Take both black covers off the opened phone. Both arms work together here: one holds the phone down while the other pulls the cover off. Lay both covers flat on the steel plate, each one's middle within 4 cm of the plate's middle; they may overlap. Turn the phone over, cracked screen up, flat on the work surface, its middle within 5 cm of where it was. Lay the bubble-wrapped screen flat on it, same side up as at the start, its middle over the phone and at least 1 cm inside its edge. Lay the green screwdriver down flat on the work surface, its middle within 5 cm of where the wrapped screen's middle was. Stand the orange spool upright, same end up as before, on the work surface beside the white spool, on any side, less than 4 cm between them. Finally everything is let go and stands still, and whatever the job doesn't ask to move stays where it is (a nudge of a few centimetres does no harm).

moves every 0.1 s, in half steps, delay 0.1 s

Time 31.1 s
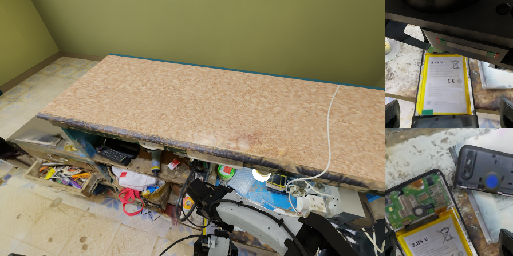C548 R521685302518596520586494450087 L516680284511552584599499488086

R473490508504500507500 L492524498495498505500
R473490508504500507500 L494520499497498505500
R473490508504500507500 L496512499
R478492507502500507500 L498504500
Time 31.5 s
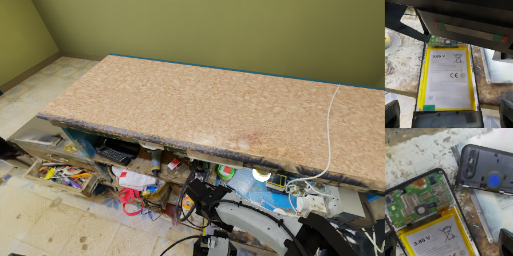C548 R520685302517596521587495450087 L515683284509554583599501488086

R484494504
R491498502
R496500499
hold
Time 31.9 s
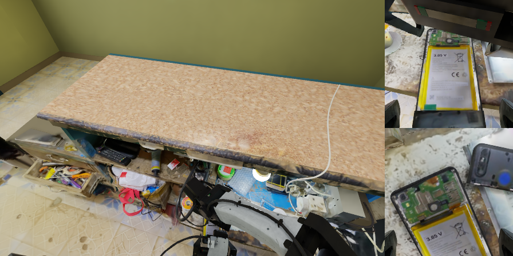C548 R518684303515596522586498450087 L515683284508554584599502489086

hold
hold
R500500500500500500460 L500506500
R500500500500500500460 L500510500
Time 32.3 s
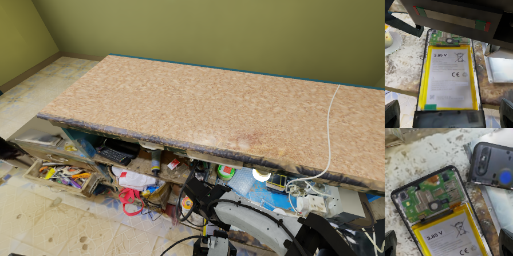C548 R518684303515596522587498450077 L515683284508554584599502489086

R500498500500500500464 L498514500
R500498500500500500482 L500514500
R500510500500500500491 L498516500
R498520500 L497518497
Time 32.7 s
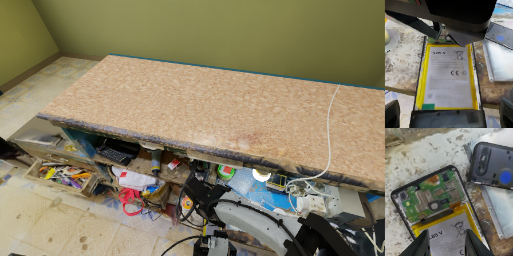C548 R518684303515596522587498450031 L515685284508554584599502489086

R500520498 L495514497
R506524491 L493514494
R509526490 L493514494
R511528488 L491516494
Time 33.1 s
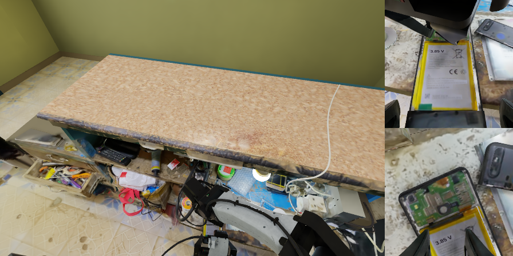C548 R516686305513596524587501450031 L516686285509554584599501489086

R514532483495500495500 L491518494
R517534481495500495500 L489518493
R517534481493500494500 L489520493
R517530481493500494500 L488518491
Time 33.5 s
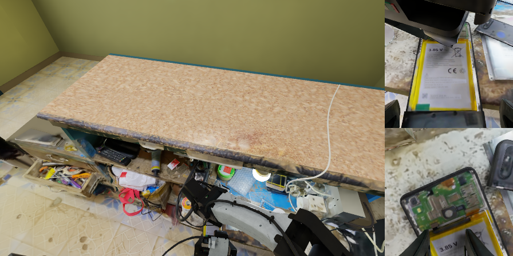C548 R515688305512596524587502450031 L516687285509554584599501489086

R517524481493500494500 L488516491
R517520481495500495500 L488512491
R517520481495500495500 L488512491
R517520481495500495500 L488512491
R517520481495500495500 L488512491
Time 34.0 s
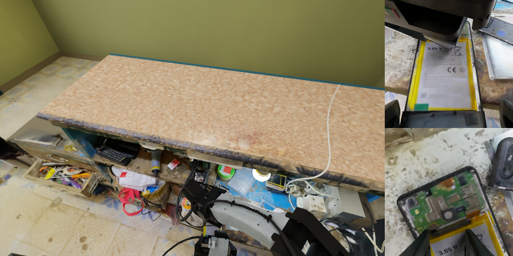C548 R515689305513596524587501450031 L516688285509554584599501489086

R517520481493502494500 L488512491
R516520483493502496500 L493508494
R516520483493502496500 L497504497
R516520483493502496500
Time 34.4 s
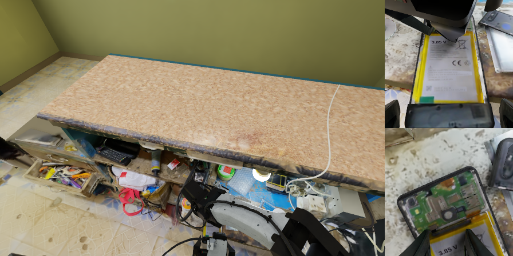C548 R515689305513596525587501450031 L515689284508554584599502489086

R516520483493502496500
R516520483493502496500
R516520483493502496500
R516520483493502496500
R516520483493502496500 L500500500500502500495
R516520483493502496500 L500500500500502500495
R516520483493502496500 L500500500500502500493
R516520483493502496500 L500500502500502500493
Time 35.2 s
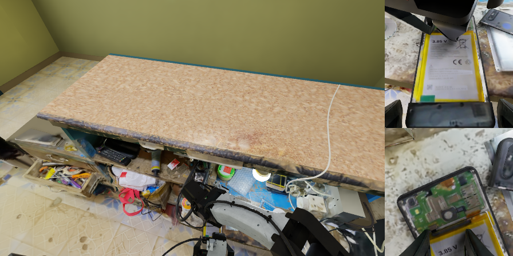C548 R515689305513596525587501450031 L514689284508554584599502489080

R516520483493502496500 L500500500500502500493
R516518483493502496500 L500500500498502500493
R516518483493502496500 L500500500498500501493
R516518483493502496500 L500500502500500502493
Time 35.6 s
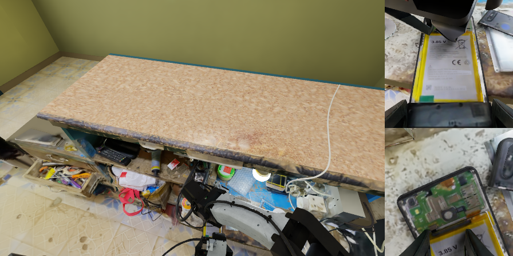C548 R515689305513596525587501450031 L515689284509554584599501489072

R516518483493502496500 L500500502500500500495
R516518483493502496500 L500500502500500500495
R516518483493502496500 L500500500500500502506
R516518483493502496500
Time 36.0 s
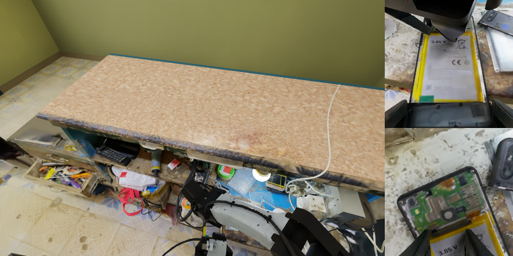C548 R515689305513596525587501450031 L515689284509554584599501489071

R514518483493502496500
R516518483493502496500
R516518483493502496500
R516518483493502496500 L507486506503500497509
R516518483493502496500 L512474509504500493500
R516518483493502496500 L516456512506500491500
R516518483493502496500 L519438513509500488500
R516520483493502496500 L516444510507500489500
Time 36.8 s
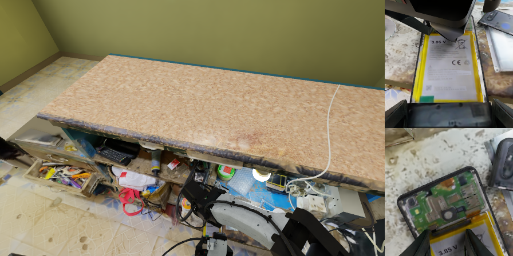C548 R515689305513596525587501450031 L515688284508555583599502488072

R516518483493502496500 L513458507506500491500
R514518483493502496500 L509474506504500493500
R514518483493502496500 L505482503503500495500
R516518483493502496500 L503484503501500496500
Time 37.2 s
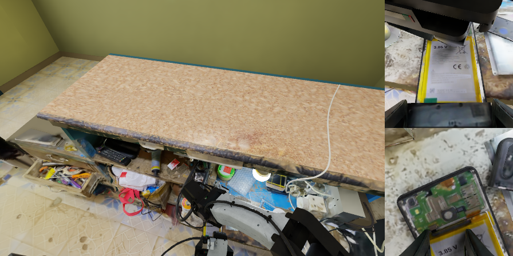C548 R515689305513596525587501450031 L514686283508555583599503488072

R516518483493502496500 L505484503
R516518483493502496500 L509480504504500493500
R516518483493502496500 L511476507506500491500
R516518483493502496500 L511476507506500491500
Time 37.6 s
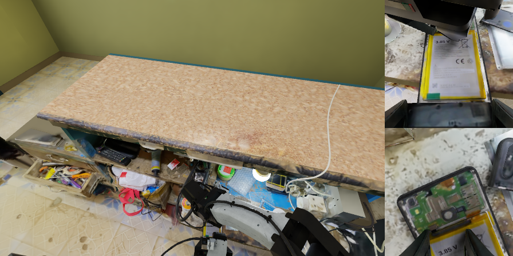C548 R515689305513596525587501450031 L514687283507557582599505488072

R516518483493502496500 L511476507506500491500
R516518483493502496500 L511476507506500491500
R516518483493502496500 L509478506504500491500
R516518483493502496500 L507484506504498493500
R514518483493502496500 L505492503
R514518483493502496500 L503496503
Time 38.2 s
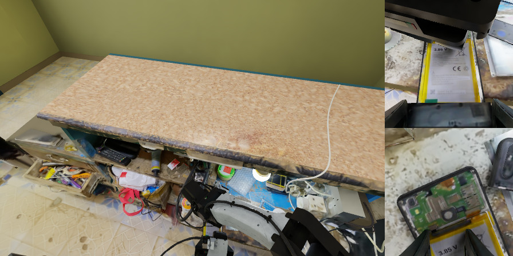C548 R515689305513596525587501450031 L514685283509555583599503488072

R516518483493502496500
R516518483493502496500
R516520483493502496500
R516518483493502496500
R516518483493502496500
R516518483493502496500
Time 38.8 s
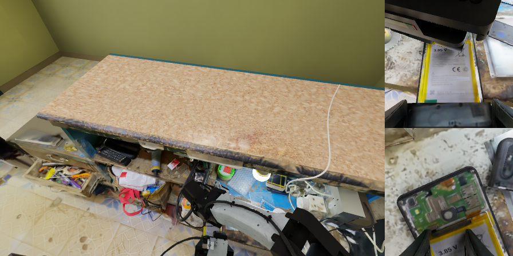C548 R515689305513596525587501450031 L515685283509555583599502488072

R516518483493502496500
R516518483493502496500
R516518483493502496500
R514518483493500496500
R506500493498500501500 L501490496502500499500
R497484503503502505500 L502480492503500495500
R491458510506502508500 L500476490503500495500
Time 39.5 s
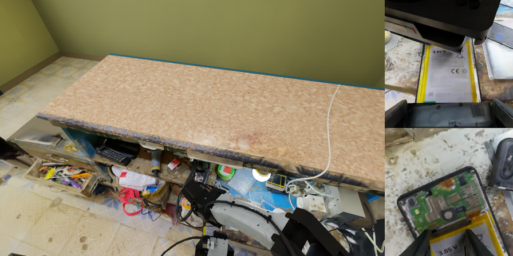C548 R515689305513596525587501450031 L515684284509554584599501488072

R486432515509502513500 L499482485
R486418515511500513500 L496496483
R485408521513500514500 L492506484
R487410519512500511500 L491512487
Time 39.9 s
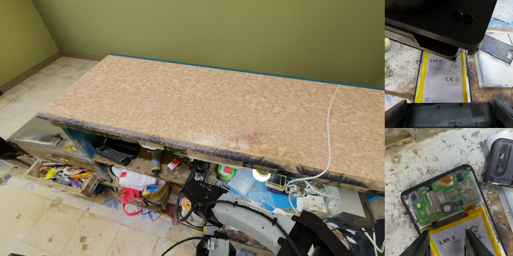C548 R515687304512596524587502450031 L516680283511552585599497488072

R490418516510500509500 L491514487
R516444502512494503500 L489516487499500506500
R542466490513490499500 L489518487498500508500
R557482479510488494500 L489520487496500507500
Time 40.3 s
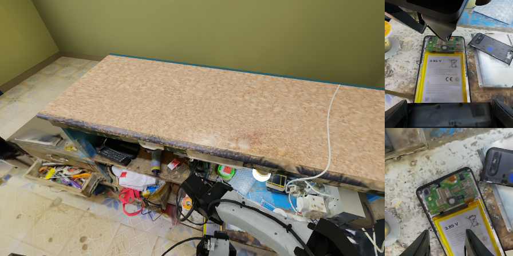C548 R515679304510596526587505451031 L516679283511551585599497489072

R570488484515480489500 L493520488496508507500
R580484493521476489500 L497518489496516509500
R593478492526470488500 L502518490495528511500
R595476492526468486500 L507518489494538515500
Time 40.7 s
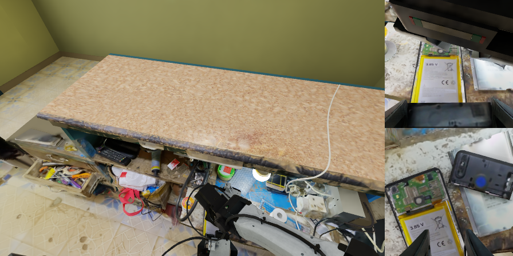C548 R525680300509594532591506459031 L518678284515550585599496486072

R593478490524466485500 L510514494494544515500
R590480487525466483500 L512512493494546515500
R587482482523464483500 L521514499493548513500
R580480483523464483500 L530520503493548513500
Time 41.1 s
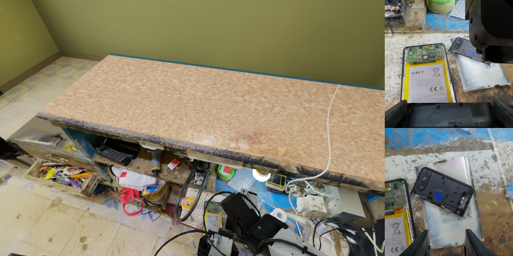C548 R539678297506589545596507473031 L520677285528551582595498469072

R577478482520464484500 L544524515495548511500
R569478478520462486500 L561522527496546509500
R561476478519462488500 L566530535496544509500
R553476478517462488500 L564532534496540507500
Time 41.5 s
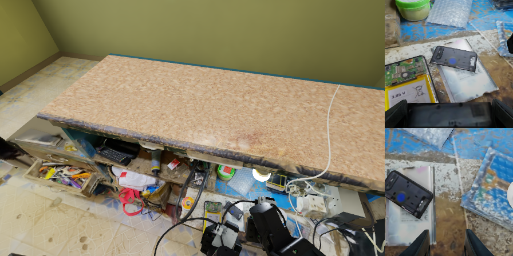C548 R551676294504584554599505484031 L525677289539552576589500454072

R541480477515464489500 L552536525496534507500
R532486477513464491500 L543534519494530507500
R526486480510466492500 L535532517496526507500
R521486481510468492500 L531534516497522505500
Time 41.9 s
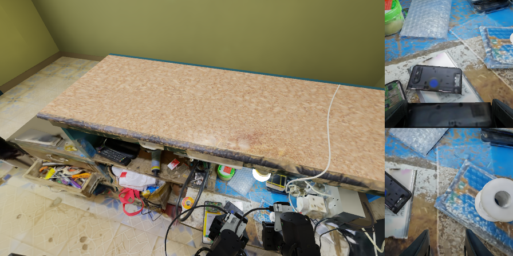C548 R561672291501578562600503495031 L535679295550552569581500442072

R505490487507472496500 L517536506494518507500
R494496492505478497500 L510544500494514507500
R489500495502484499500 L506544499494512507500
R493500494502490499500 L506548499494510507500
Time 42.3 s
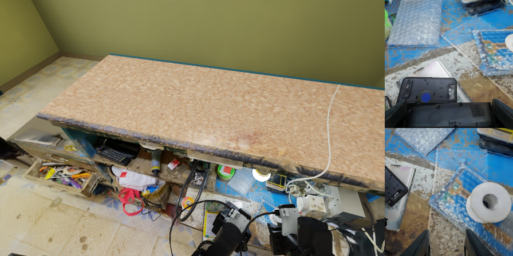C548 R565671289496576565600501505031 L539680298554552566577500436072

R497498495502494499500 L502540499495508505500
R499498496 L500536500497508503500
L498536500497506503500
L497544497495506505500
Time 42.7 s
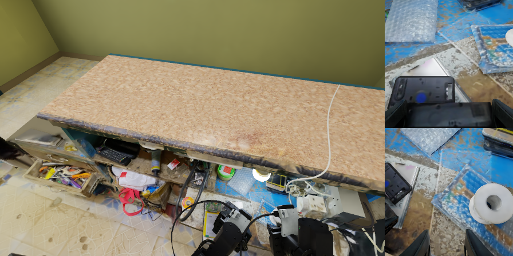C548 R564670289494575566600500509031 L540683299555552565576500435072

L497548495494506507500
L497542495495506505500
L497534495497506505500
L497528495497506505500
